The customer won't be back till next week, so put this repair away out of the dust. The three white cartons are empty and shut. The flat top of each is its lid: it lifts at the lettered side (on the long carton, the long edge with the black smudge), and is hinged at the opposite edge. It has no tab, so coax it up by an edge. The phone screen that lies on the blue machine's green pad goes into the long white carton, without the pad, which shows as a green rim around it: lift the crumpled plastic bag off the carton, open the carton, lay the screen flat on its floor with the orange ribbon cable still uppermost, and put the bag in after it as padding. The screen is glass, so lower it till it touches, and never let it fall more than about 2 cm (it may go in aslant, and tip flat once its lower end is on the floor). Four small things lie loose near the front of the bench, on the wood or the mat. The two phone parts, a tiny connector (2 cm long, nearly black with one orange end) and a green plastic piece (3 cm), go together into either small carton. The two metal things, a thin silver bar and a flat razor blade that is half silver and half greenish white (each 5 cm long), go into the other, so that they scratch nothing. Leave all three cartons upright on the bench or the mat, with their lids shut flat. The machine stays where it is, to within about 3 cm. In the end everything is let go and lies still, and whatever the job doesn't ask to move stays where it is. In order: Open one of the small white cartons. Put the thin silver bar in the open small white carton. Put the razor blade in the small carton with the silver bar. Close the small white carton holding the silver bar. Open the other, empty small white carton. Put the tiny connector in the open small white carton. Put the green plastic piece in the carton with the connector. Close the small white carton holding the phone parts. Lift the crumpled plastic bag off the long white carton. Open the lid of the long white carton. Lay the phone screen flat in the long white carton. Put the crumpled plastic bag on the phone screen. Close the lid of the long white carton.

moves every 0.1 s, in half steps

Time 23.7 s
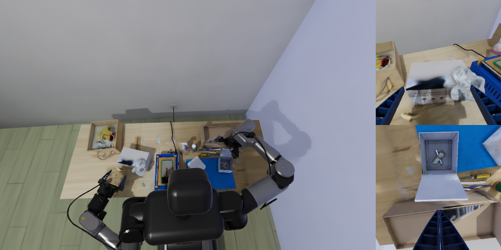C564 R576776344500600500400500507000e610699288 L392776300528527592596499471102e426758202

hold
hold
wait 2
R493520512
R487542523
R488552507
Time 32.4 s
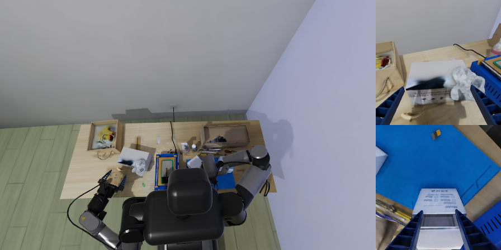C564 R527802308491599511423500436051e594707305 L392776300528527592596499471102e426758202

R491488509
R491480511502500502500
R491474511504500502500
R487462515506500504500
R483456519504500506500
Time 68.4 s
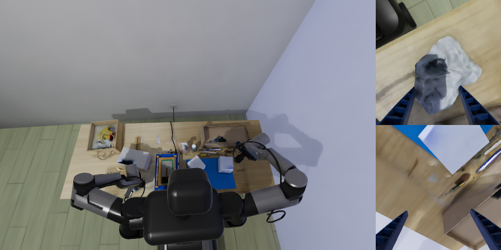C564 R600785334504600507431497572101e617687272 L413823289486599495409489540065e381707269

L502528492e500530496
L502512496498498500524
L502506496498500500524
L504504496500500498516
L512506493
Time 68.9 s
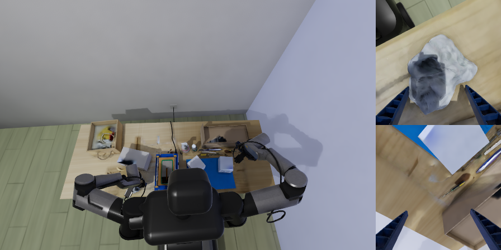C564 R600785334504600507431497572101e617687272 L412824290484599495409487540085e381709269

L511506491
L511506491
L506504494
L502500498
hold
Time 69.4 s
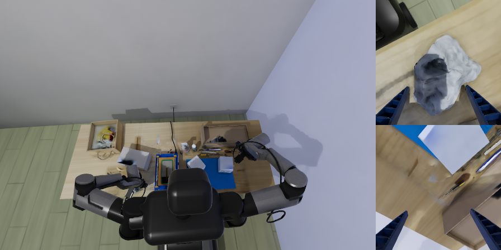C564 R600785334504600507431497572101e617687272 L413825289486599494409489540087e381709268

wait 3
L500482500500500500509
L500464500500500500509
L497450512494498498510
L495448516488494495506
L492462532485488491500
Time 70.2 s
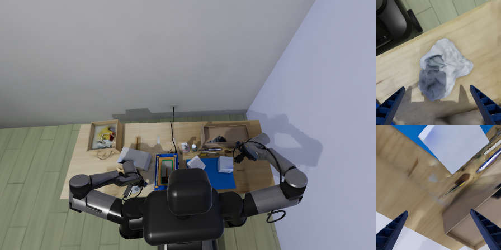C564 R600785334504600507431497572101e617687272 L413817288489599488408494538100e380703267

L490478533479484487500
L489484541481480479500
L489484541482480473500
L487482545488474467500
L487482545492470463500
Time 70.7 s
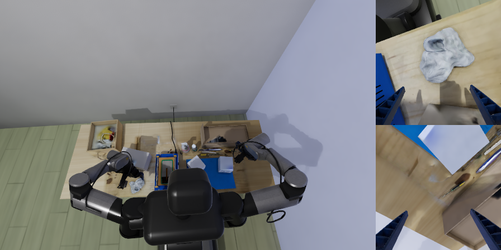C564 R600785334504600507431497572101e617687272 L411811297519594470405525518100e381703268

L481478541498466460500
L484476539505464458500
L480470535509458456500
L480464533513456457500e487522459
L478458531517452459500
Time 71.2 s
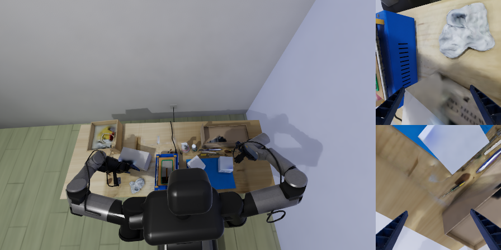C564 R600785334504600507431497572101e617687272 L408803308562578492422562491100e378706261

L482454527518450461500
L483450521518450465500
L483446519518450469500
L485446513516456475500
L487448509511460481500
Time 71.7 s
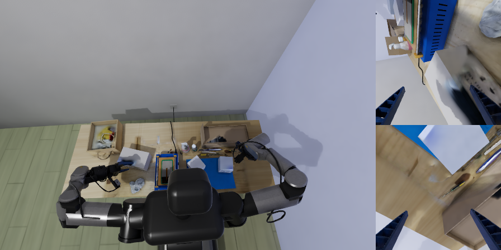C564 R600785334504600507431497572101e617687272 L405788314576555535451584476100e376702249

L492460505509472489500
L496472502506480494500
L500486502502490496500
hold
hold
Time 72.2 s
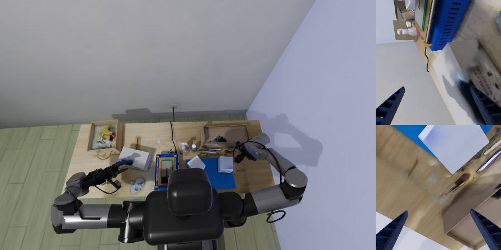C564 R600785334504600507431497572101e617687272 L404784314573550546458586473100e376697246

hold
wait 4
L503520512
L509542523
L509544521
L503536514
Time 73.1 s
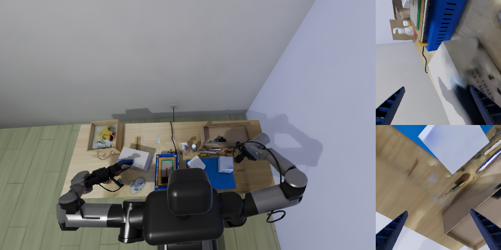C564 R600785334504600507431497572101e617687272 L405790318574549546458587473100e376704247

L499520510
L501506510
L499494512
L501490510
L500488508
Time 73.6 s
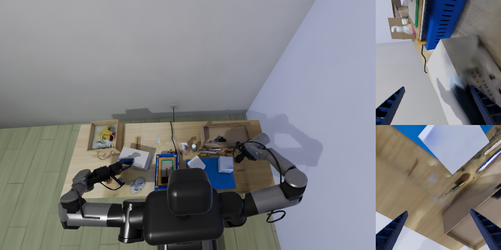C564 R600785334504600507431497572101e617687272 L406791320574550546458587473100e376706248

L500486506
L498486504
L498486504
L498486504
L500484506
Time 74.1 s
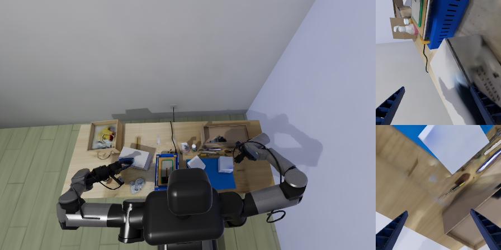C564 R600785334504600507431497572101e617687272 L406788320574550546458587473100e376703248

L500484506
L500486504e499494490
L496492494e499494486
L491500479
L493500484
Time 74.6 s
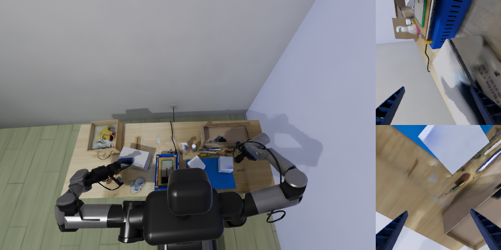C564 R600785334504600507431497572101e617687272 L405786320574549546458587474100e376702246

L498500494
hold
hold
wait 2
L498516498
L498530498
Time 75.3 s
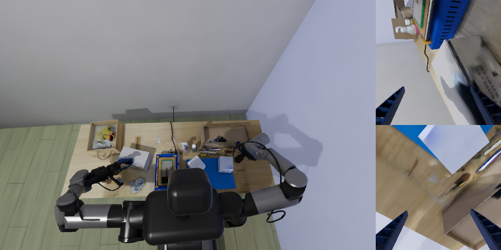C564 R600785334504600507431497572101e617687272 L405787319574550546458587474100e376702246

L502524506
L503510516
L505498520
L505496516
L505488510
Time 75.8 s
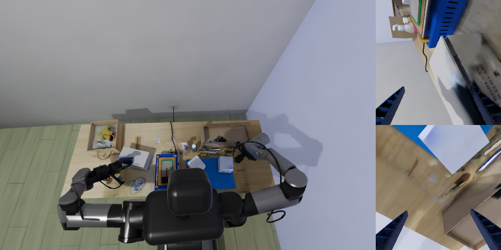C564 R600785334504600507431497572101e617687272 L406789322573550546458587473100e376705248

L506480506
L503462514
L503448522
L509428547
L514418565
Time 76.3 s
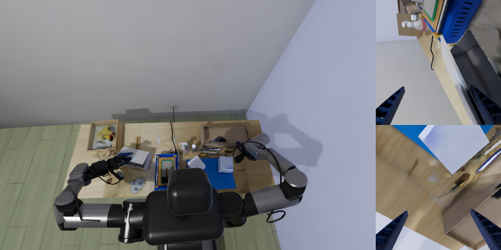C564 R600785334504600507431497572101e617687272 L408777328574550546459587472100e376699249

L517422579
L519436585
L522458594
L524472600
L526496602e514568561
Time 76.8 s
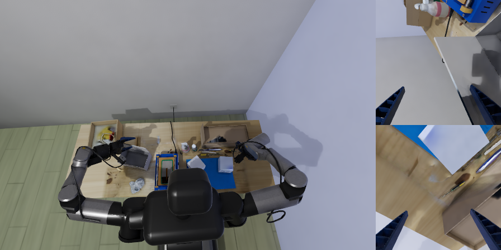C564 R600785334504600507431497572101e617687272 L412766351573551546458586472100e378703258

L526512600e524574572
L520514569
L514506539
L505506514
L504502504
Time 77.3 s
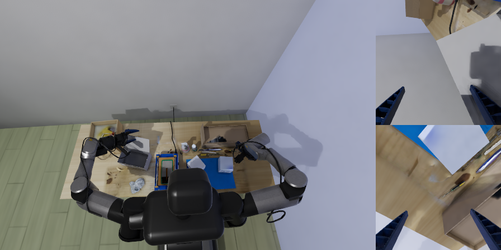C564 R600785334504600507431497572101e617687272 L415768363573550546458587473100e381712268

hold
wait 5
L489486483
L476472466498500502500
L513492449485512521496
L562520436472526536500
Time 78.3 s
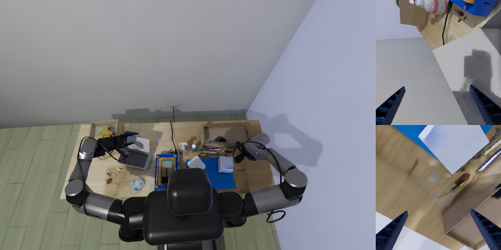C564 R600785334504600507431497572101e617687272 L417768354571560537449580468098e380706266

L590530439471534540492
L589534447471532540494
L596536446473534540492
L600536444475536541495
L598536440477536541494e544512573
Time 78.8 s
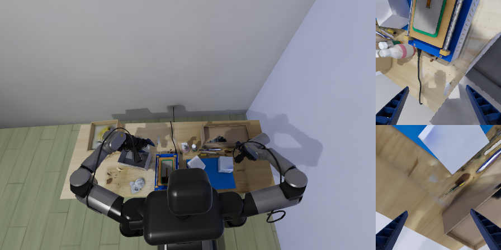C564 R600785334504600507431497572101e617687272 L440779339546589499415544470087e387701279

L598536438479536541500e557516582
L600536436483534541495
L596536434483534543500
L584540439486530537500
L573542446490526533500
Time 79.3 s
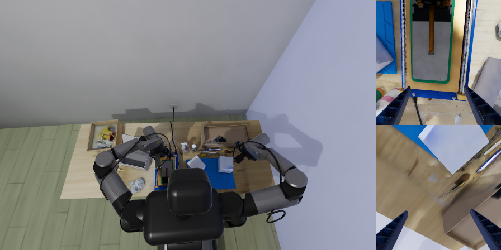C564 R600785334504600507431497572101e617687272 L462789323508597476401506491082e406705299

L540544468495514520500e568498540
L515546489498506504500e531494518
L494528502
L500508498
hold
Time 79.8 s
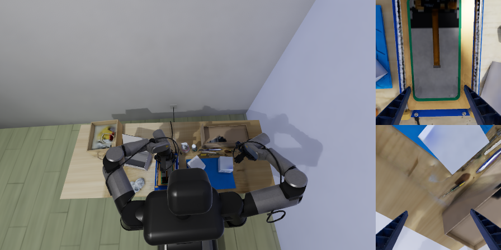C564 R600785334504600507431497572101e617687272 L465796320501597474400500496082e414705304

hold
L504508502
L504516502
L502516500
L500514498e510486505
L500512500e512480505
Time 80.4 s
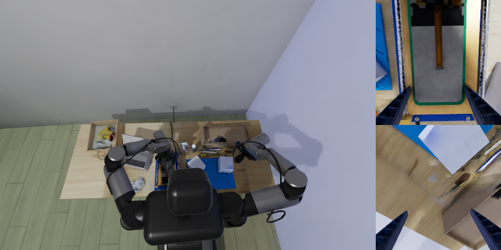C564 R600785334504600507431497572101e617687272 L466799320502596474400501496082e415705305

L498506502
L500506502
L500504502
L500504500
L500504500
L500504500
L500504500
L500504500
L500504500
L500504500
L500504500
L500504500
L500504500
L500504500
L500502500502500500460
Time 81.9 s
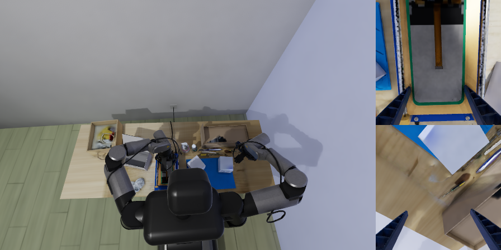C564 R600785334504600507431497572101e617687272 L466799320502596474400500496082e416704305

L500502502502500500460
L498500500500500500460
L498500500500500500460
L498494500500500500460
L498486500
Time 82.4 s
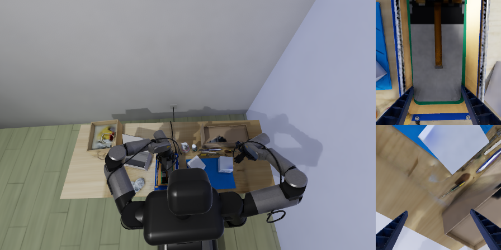C564 R600785334504600507431497572101e617687272 L466799320501597474400500496072e416703305

L498466500e500466498
L500448502e500454498
L498466506
L498490502
hold
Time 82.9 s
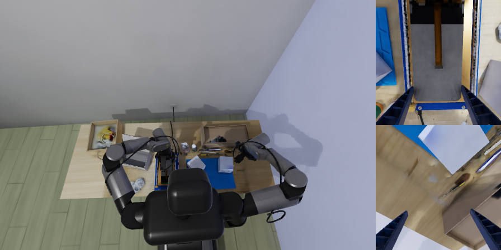C564 R600785334504600507431497572101e617687272 L466792320502597474400501496072e415697304

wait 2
L478482505500492504490
L457464509498482506490
L417464521499462510490
L386474531503446512490
L368486532505438512490
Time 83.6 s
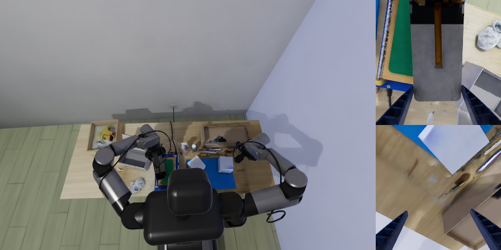C564 R600785334504600507431497572101e617687272 L447785325502597475406493466072e406692298

L368492526505434510490
L366498524508434506490
L366502524512434505490
L366506522514434505490
L366510522514434507490
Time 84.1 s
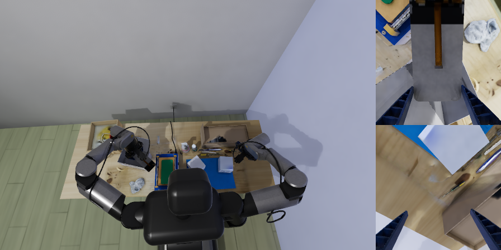C564 R600785334504600507431497572101e617687272 L413785331508599488443494418072e391690283

L371516518513440509490
L375520516513446511490
L405518510511460511490
L434516506507472508490
L470510502504488504490
